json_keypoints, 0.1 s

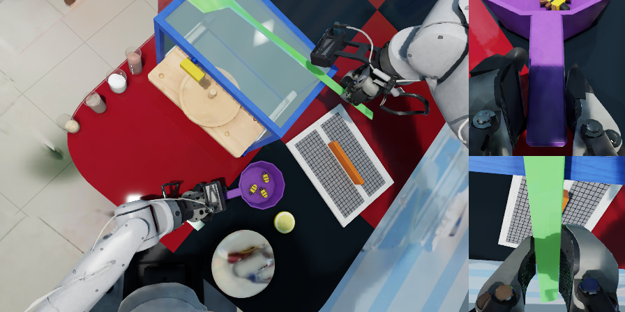R 485 -364 316, -2 -2 -100, 81 -58 0, 15. L 270 -148 50, 24 -87 -42, -97 -26 0, 24. Camera 297 3 846, 10 -22 -97, -2 -97 22
{"right": {"points": [487.4, -361.1, 435.8, 470.7, -353.6, 315.9, 499.4, -374.3, 315.8]}, "left": {"points": [241.7, -43.3, 100.5, 248.9, -153.8, 49.5, 291.0, -142.5, 49.6]}}

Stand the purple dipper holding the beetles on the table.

{"right": {"points": [486.8, -362.6, 429.7, 458.8, -347.7, 310.1, 507.4, -383.2, 309.5]}, "left": {"points": [246.0, -53.6, 89.5, 264.0, -161.5, 39.0, 283.4, -156.4, 39.1]}}
